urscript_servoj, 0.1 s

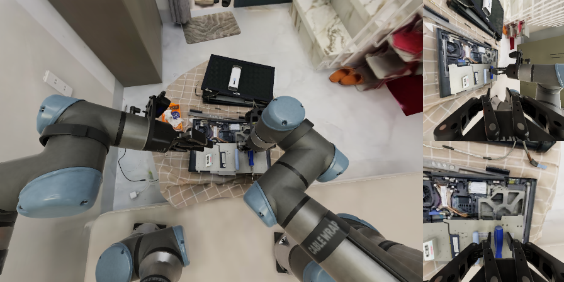R joints -46 -85 -122 -63 90 40, 390 -113 44, 0 0 -100, 7 -100 0, 41. L joints -73 -65 -121 -98 42 19, 349 61 214, 5 -77 -64, 4 -64 77, 42. Camera 228 23 628, 32 4 -95, 5 -100 -3
servoj([-0.7989, -1.4843, -2.1249, -1.1056, 1.5721, 0.6980]) # right
rq_move(137) # right
servoj([-1.2759, -1.1431, -2.1206, -1.7089, 0.7256, 0.3351]) # left
rq_move(134) # left

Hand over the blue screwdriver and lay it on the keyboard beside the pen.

servoj([-0.7990, -1.4625, -2.0918, -1.1584, 1.5726, 0.6978]) # right
rq_move(139) # right
servoj([-1.2763, -1.1436, -2.1215, -1.7070, 0.7251, 0.3341]) # left
rq_move(131) # left
